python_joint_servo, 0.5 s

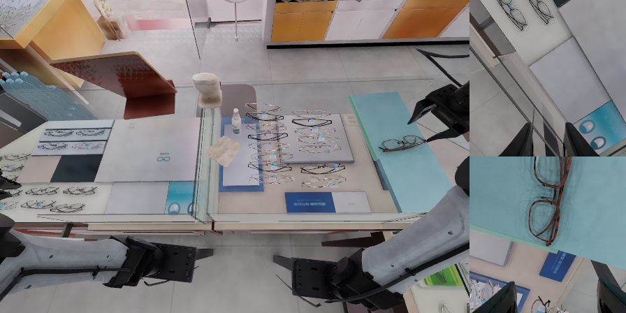R joints -29 122 119 -87 -1 31, 358 -425 361, 1 2 -100, -87 -49 -2, 55. L joints 72 95 83 -66 6 10, 122 554 366, 16 17 -97, 88 -47 6, 23. Camera 52 0 767, 43 8 -90, 9 -99 -4
right.servo_j([-0.510, 2.135, 2.084, -1.524, -0.022, 0.549])
right.gripper.move(0.055)
left.servo_j([1.262, 1.665, 1.454, -1.153, 0.099, 0.167])
left.gripper.move(0.023)

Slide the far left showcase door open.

right.servo_j([-0.542, 2.278, 2.166, -1.479, -0.011, 0.701])
left.servo_j([1.380, 1.930, 1.671, -1.121, 0.031, 0.011])
left.gripper.move(0.009)
